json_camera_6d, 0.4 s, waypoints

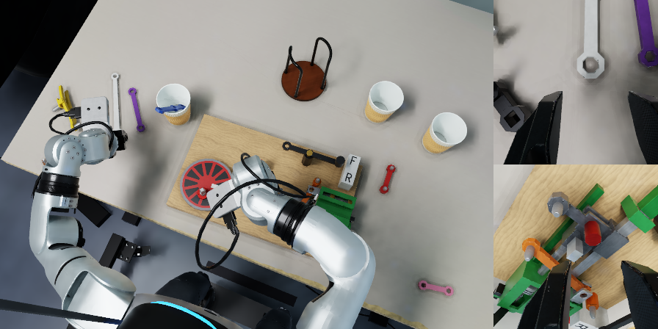R 36 60 859, 16 25 95, -34 -89 29, 31. L -283 -56 965, -7 -18 98, 99 -12 5, 43. Camera 944, 0 -33 -94
{"right": {"position": [0.036, 0.060, 0.859], "rotation": [-0.928, 0.368, 0.061, -0.335, -0.895, 0.295], "gripper": 0.031}, "left": {"position": [-0.283, -0.056, 0.965], "rotation": [-0.111, -0.976, -0.185, 0.991, -0.122, 0.047], "gripper": 0.043}}

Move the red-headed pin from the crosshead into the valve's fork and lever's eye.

{"right": {"position": [0.042, 0.071, 0.898], "rotation": [-0.933, 0.347, 0.091, -0.308, -0.906, 0.290], "gripper": 0.026}, "left": {"position": [-0.283, -0.057, 0.965], "rotation": [-0.110, -0.977, -0.184, 0.991, -0.121, 0.048], "gripper": 0.044}}
